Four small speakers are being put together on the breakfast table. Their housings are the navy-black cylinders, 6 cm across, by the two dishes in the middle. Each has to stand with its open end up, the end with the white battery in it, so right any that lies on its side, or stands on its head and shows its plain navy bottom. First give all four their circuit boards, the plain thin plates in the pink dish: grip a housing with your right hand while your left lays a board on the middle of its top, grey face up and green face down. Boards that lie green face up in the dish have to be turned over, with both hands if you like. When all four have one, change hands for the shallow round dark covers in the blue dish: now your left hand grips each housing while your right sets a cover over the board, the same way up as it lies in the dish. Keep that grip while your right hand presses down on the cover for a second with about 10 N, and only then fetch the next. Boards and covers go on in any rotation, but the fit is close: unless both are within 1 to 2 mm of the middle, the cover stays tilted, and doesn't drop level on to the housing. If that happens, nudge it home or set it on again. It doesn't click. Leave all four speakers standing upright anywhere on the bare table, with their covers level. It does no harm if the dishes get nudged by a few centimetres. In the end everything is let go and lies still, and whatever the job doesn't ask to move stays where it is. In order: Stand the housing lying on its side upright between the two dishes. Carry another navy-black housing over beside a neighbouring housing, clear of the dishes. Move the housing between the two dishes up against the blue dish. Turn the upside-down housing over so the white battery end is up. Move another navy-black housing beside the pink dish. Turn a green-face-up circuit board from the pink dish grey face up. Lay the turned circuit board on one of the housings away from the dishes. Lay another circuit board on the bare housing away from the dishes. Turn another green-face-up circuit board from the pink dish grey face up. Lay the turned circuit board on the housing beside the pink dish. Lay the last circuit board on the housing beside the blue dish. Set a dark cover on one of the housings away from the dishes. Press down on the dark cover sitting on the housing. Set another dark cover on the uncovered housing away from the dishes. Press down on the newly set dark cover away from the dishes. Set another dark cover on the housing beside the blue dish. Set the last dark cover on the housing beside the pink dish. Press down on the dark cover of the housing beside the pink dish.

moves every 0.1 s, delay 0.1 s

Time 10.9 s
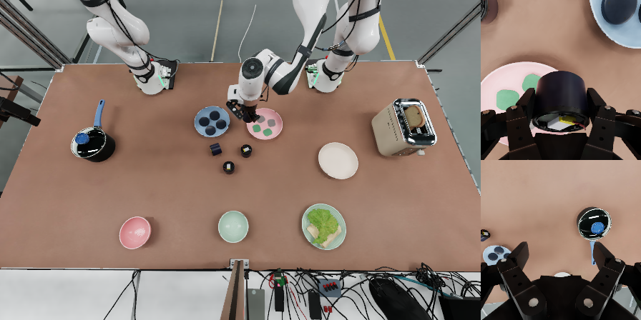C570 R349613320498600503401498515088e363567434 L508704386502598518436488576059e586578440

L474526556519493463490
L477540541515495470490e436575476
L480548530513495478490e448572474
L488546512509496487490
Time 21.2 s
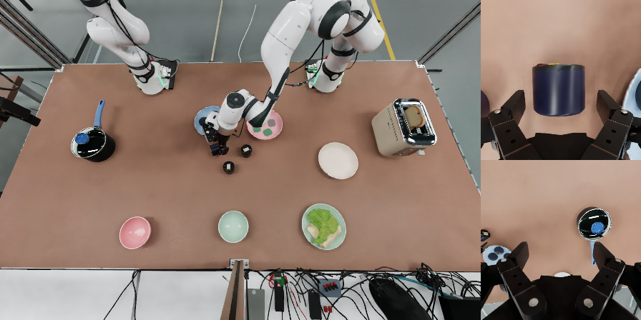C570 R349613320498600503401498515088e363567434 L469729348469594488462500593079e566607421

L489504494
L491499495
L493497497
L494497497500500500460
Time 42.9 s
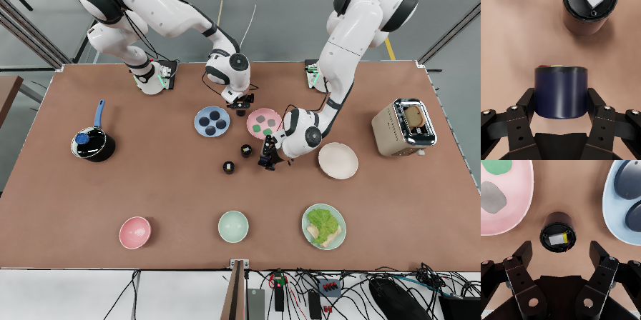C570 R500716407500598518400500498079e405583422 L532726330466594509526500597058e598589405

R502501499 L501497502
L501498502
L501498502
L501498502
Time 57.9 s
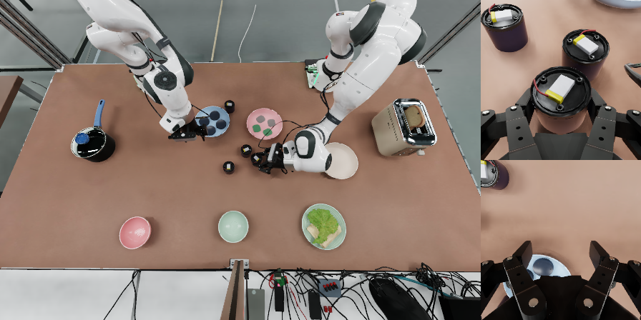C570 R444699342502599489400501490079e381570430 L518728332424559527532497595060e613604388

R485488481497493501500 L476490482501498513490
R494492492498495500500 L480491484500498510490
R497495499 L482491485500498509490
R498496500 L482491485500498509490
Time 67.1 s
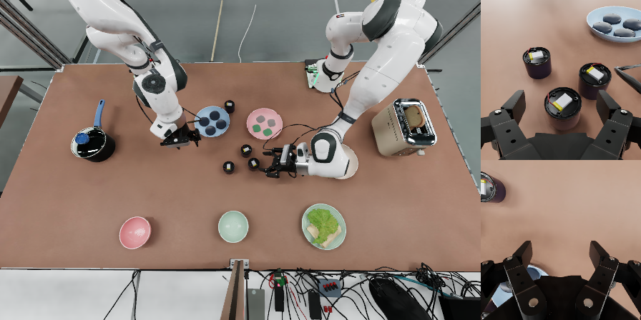C570 R440697337503599486401500484079e380570429 L523708324417550525531503595079e621599390

L503500502
L503500501
L503500501
L503500501
L503500501
L503500501
L503500501
L502500500
L501500500
hold
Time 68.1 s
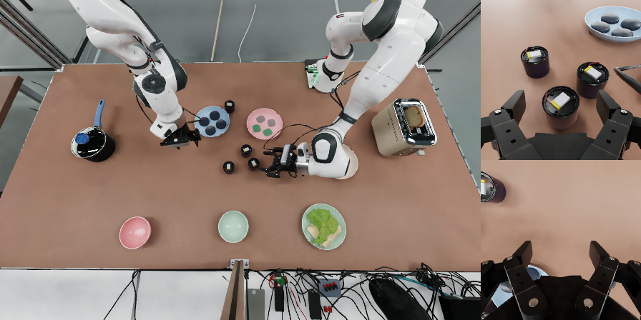C570 R440697337503599486401500484079e380570429 L523709324418550526531502595079e621598390

hold
L501497500501498498500
L501495501503495497500
L499495503506486494500
L496497506509478491500
L491498509512470489500
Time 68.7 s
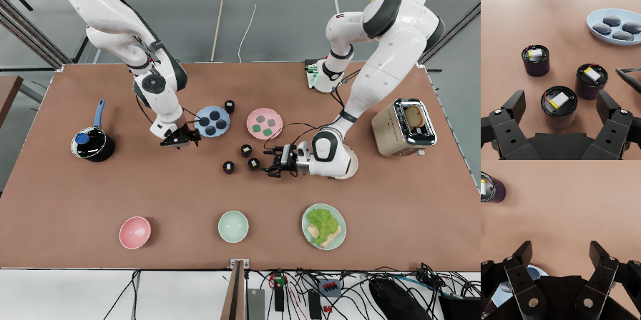C570 R440697337503599486401500484079e380570429 L524708324418552522522495597079e620596392

L487499514514466487500
L487499516515464486500
L488500516515464485500
L490499515516463485500
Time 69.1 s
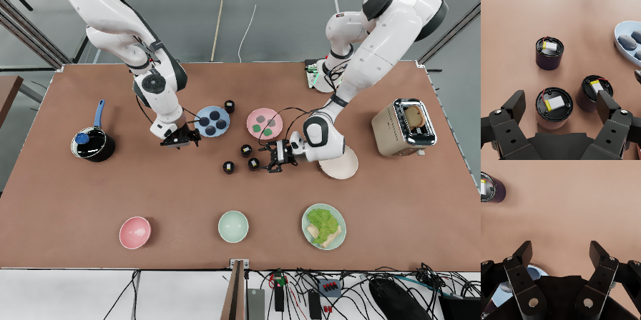C570 R440697337503599486401500484079e380570429 L520708327421561503487479597079e616588399

L492499514516463486500
L492499514516463487500
L492500514516463487500
L492501513516463487500
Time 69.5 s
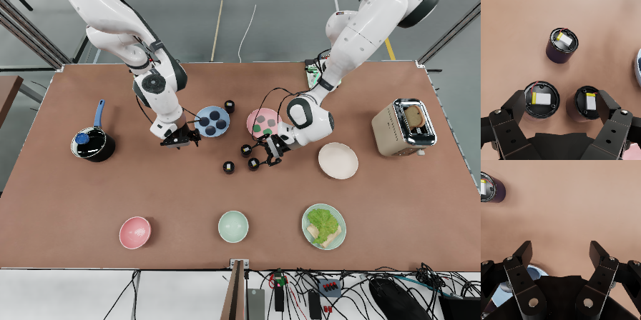C570 R440697337503599486401500484079e380570429 L517708331433573488450467580079e608583407

L493501512514467488500
L496501508510474490500
L498501506509477491500
L501501504506481492500
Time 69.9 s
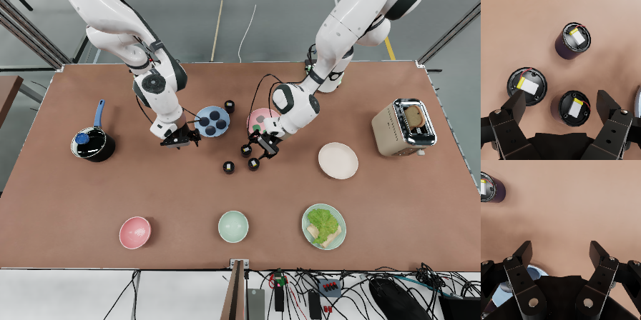C570 R440697337503599486401500484079e380570429 L514708334446582481426464556079e601582413

L500501505507480492500
L500500505505482493500
L497500507507480492500
L497499508506484493500
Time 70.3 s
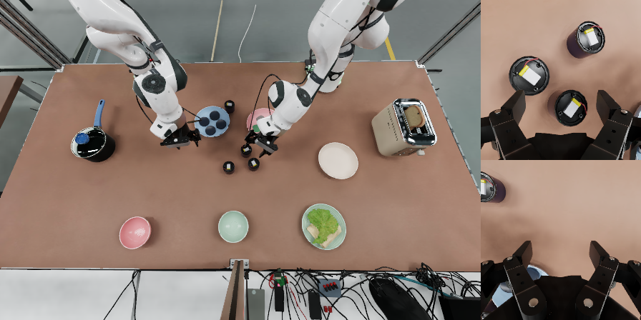C570 R440697337503599486401500484079e380570429 L514708335457587478413466537079e594581420

L495499510509479491500
L493499511511476491500
L493499509509479492500
L489498508510476491500
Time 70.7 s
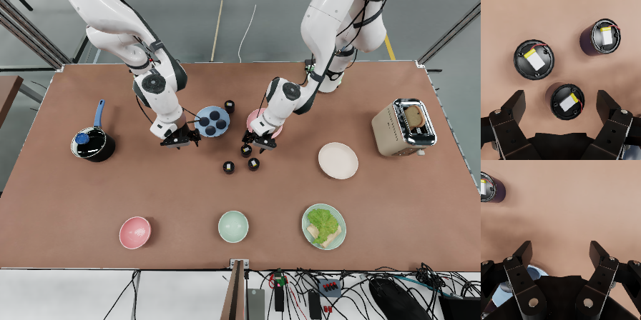C570 R440697337503599486401500484079e380570429 L514708339470593480405472512079e588580427

L487499507511474490500
L485501505513470487500
L482503502513468486500
L479506500513468485500
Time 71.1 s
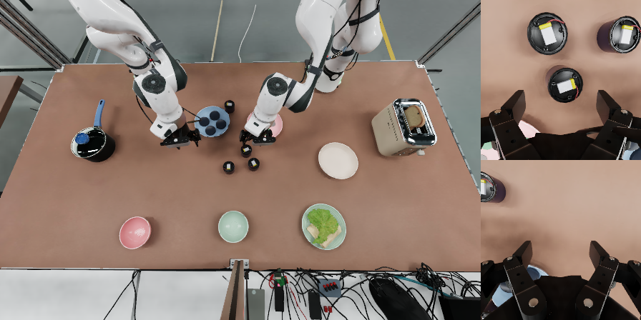C570 R440697337503599486401500484079e380570429 L513706345484598490404483478079e584582432

L479513497510473487500
L480518495508477488500
L483526492503486491500
L485531492501492493500
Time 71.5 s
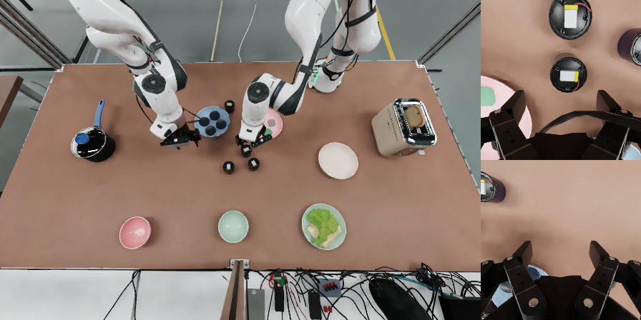C570 R440697337503599486401500484079e380570429 L511708347497600500413498451079e577587432

L486530492499497496500
L487526493
L487518494e488516494
L485511495
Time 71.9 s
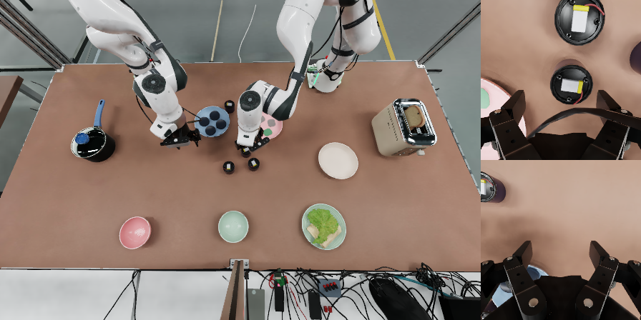C570 R440697337503599486401500484079e380570429 L511715346502600500415502448079e573591430

L485507495
L485506495
L485506495
L485506496
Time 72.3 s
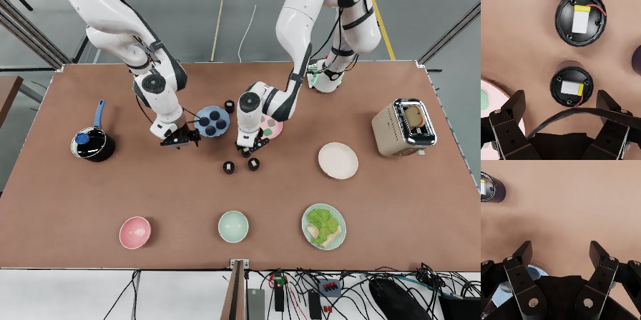C570 R440697337503599486401500484079e380570429 L511715346502600501415502447079e572592430

L485506496
L485507496
L485507496
L485507496
L485506496
L486506495
L487507495
L489507495
L490507495
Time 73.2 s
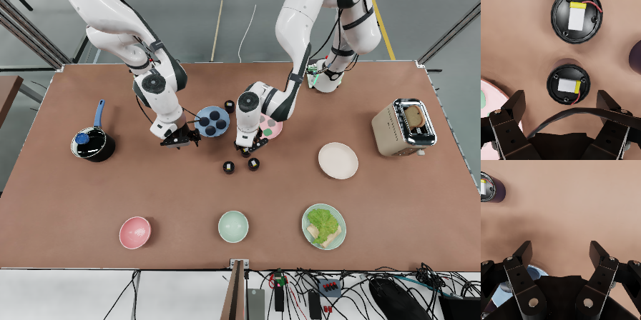C570 R440697337503599486401500484079e380570429 L510715346501600501415502448079e572592430

L490506496
L490506496
L491506496
L492505496
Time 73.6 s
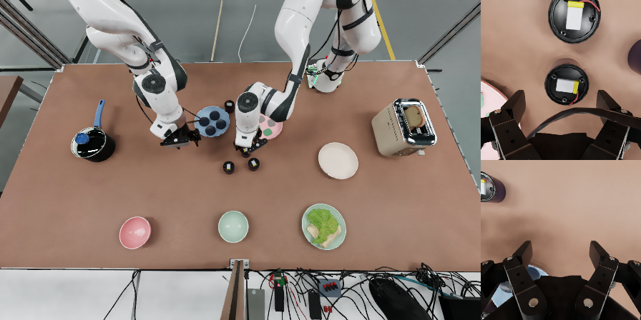C570 R440697337503599486401500484079e380570429 L509716346502600500415502448079e572593430

L493504496
L494503497
L495503498
L495502498
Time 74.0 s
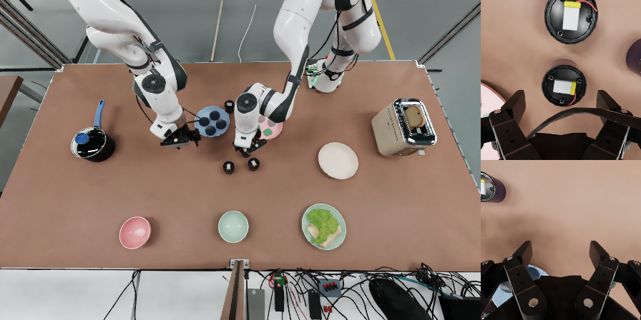C570 R440697337503599486401500484079e380570429 L508716345502600500415501448079e571594429

L495502498
L495502498
L495502499
L495502499
L496502499
L497502499
L497502499
L497501500
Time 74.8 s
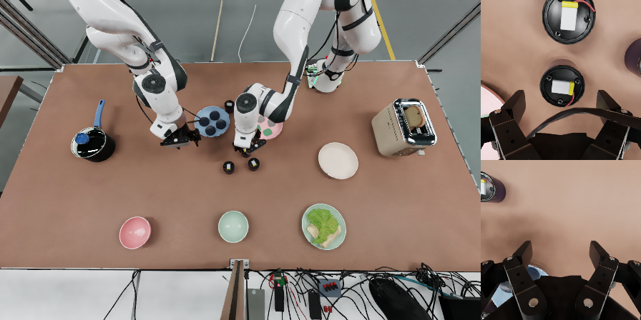C570 R440697337503599486401500484079e380570429 L508716345501600499414501448079e571594429

L497501500
L497501500
L497501500
L497501500
L498501500
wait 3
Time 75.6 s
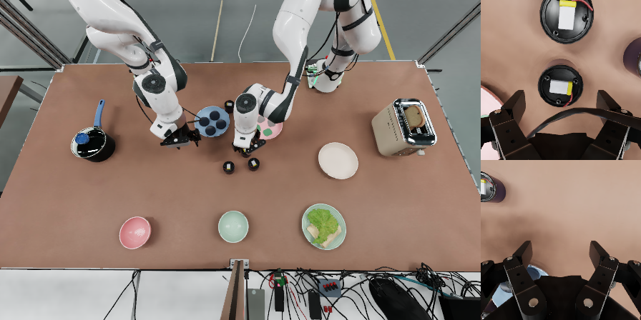C570 R440697337503599486401500484079e380570429 L507717345501600499415500448079e571594429

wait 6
L500502500
L500504500
L500513500
L501521500
L501530500
L502535499
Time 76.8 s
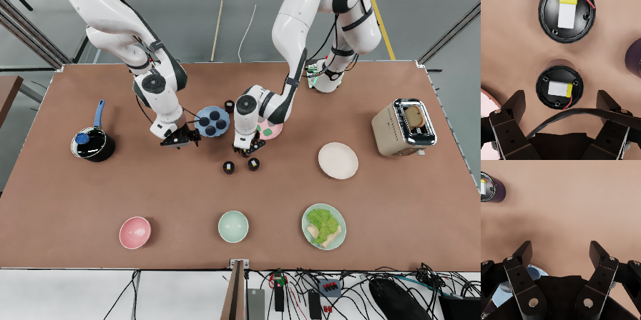C570 R440697337503599486401500484079e380570429 L507721345500600500415500447079e569596428

L502532499
L501527499
L500516499
L499507499
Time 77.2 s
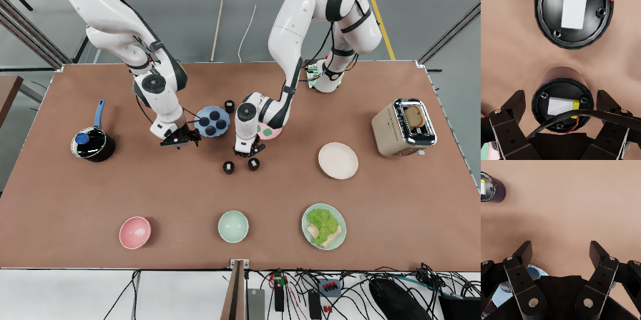C570 R440697337503599486401500484079e380570429 L508731345501600499415501447079e567600427

L498501499
L499498500
hold
hold
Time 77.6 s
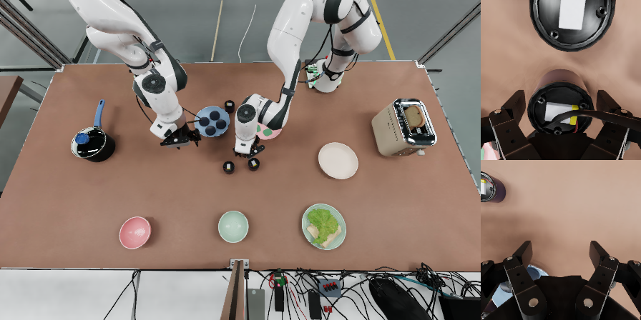C570 R440697337503599486401500484079e380570429 L508731344501600499415500447079e566601426

L500499501501501500460
L500499501501501500460
L500499501501501500460
L500499501501501500472
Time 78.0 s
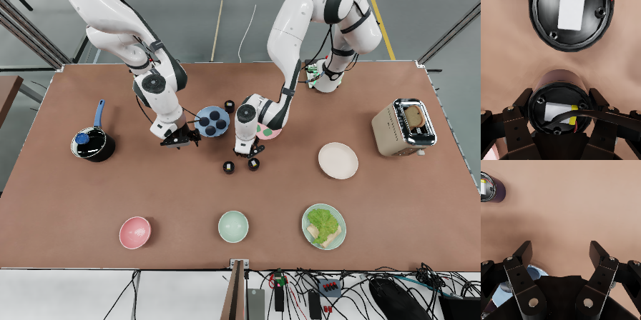C570 R440697337503599486401500484079e380570429 L508731344501600499415500447061e566601426

L500499501501501500475
L500499501501501500475
L500499501501501500475
hold
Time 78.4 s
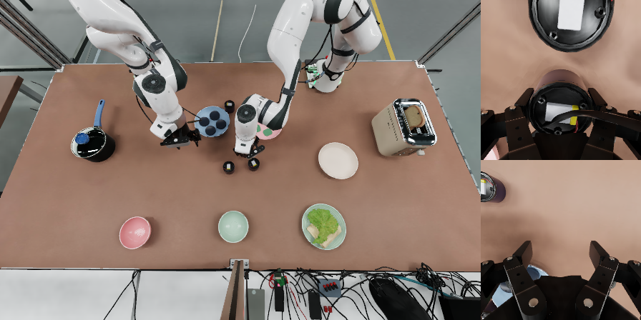C570 R440697337503599486401500484079e380570429 L508731344501600499415500448061e566601426

hold
hold
hold
hold
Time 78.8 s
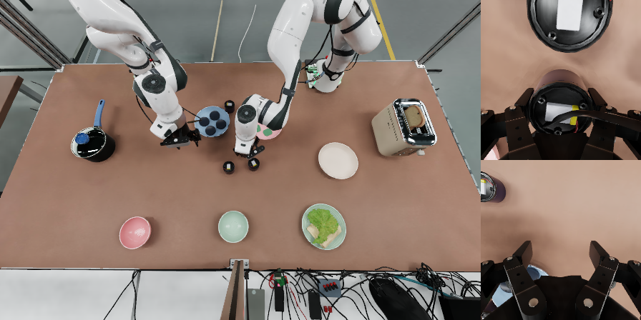C570 R440697337503599486401500484079e380570429 L508731344501600500415500448061e567601426

hold
L500498501
L500497501
L501485501
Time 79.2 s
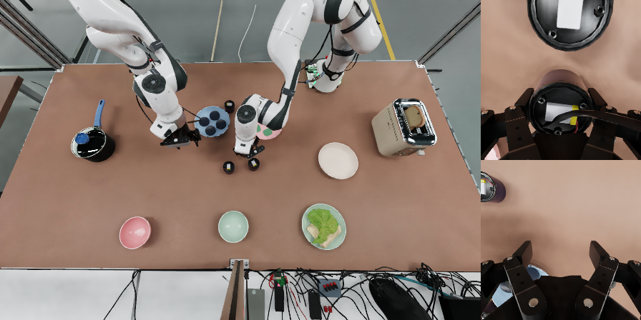C570 R440697337503599486401500484079e380570429 L508731345501600500415501448061e567601426

L501473501
L503455511
L506440521
L511442545
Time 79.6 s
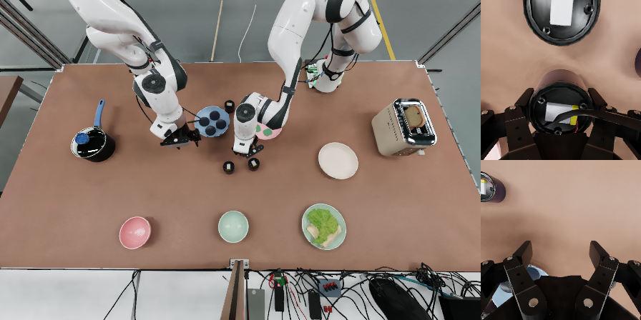C570 R440697337503599486401500484079e380570429 L505724345499600501414500448061e569598428

L517450567
L522469588499498497490
L526483599499498497490
L527492600497498498490
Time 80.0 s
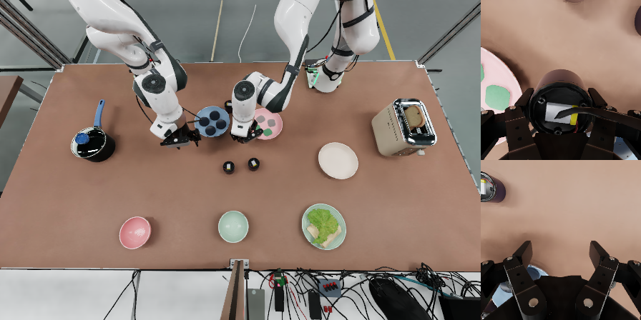C570 R440697337503599486401500484079e380570429 L505713365500600503414501449061e575587438

L528496598497498499490
L527496596497499500490e550461529
L527496594497499500490e551465523
L524502584497499501490
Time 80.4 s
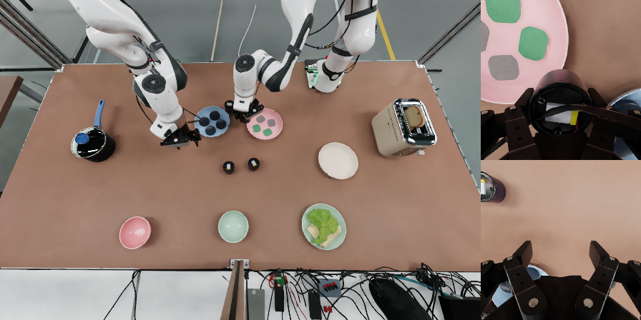C570 R440697337503599486401500484079e380570429 L508714393502600502414503449061e583578448

L521508576
L518517554
L515524535
L512524517
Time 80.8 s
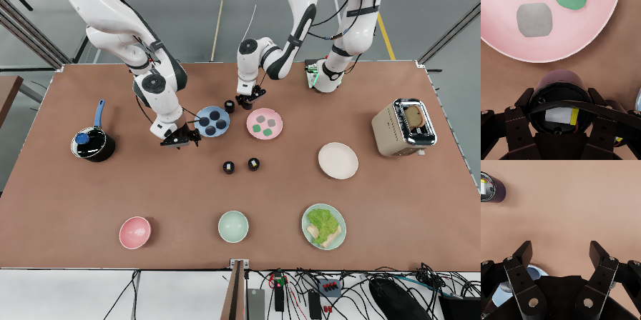C570 R440697337503599486401500484079e380570429 L511718412502600502414502449061e588574452

L509522508498498501490
L505522503498498501490
L503522502
L502518501
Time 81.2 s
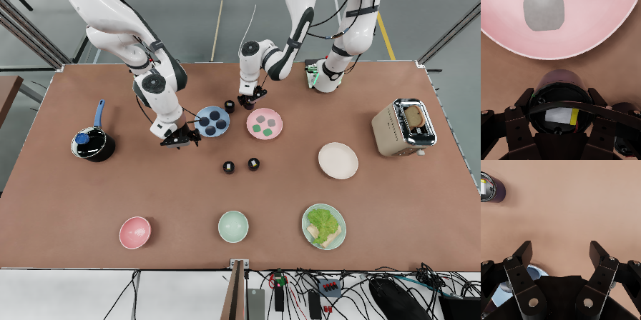C570 R440697337503599486401500484079e380570429 L513724413502600501414502448061e586576453

L502514501
L501508500
L501504500
L500502500
